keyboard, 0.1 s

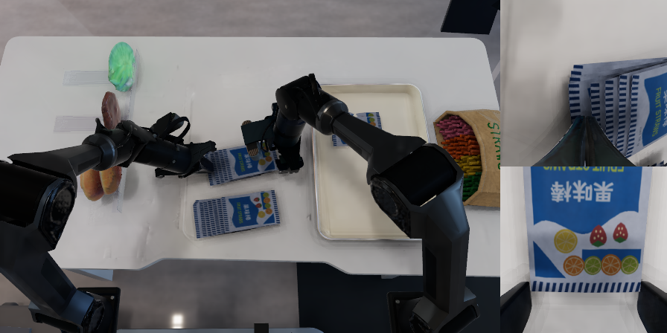R 51 835 358, -10 99 -5, -21 3 98, 74. L -103 838 328, 56 82 11, 80 -57 16, 0. Camera 857, -1 93 36, 100 1 0

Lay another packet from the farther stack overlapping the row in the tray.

R> x10
